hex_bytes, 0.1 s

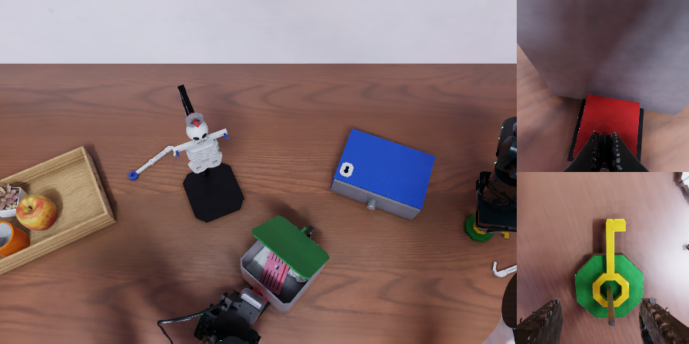R 437 750 271, 25 97 -5, -24 1 -97, 49. L -30 771 106, 42 61 67, 84 1 -53, 0. Camera 803, -1 90 44, 100 1 0

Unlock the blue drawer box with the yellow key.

7F47F78328008008007E482E7FA7B48057F4805FFF
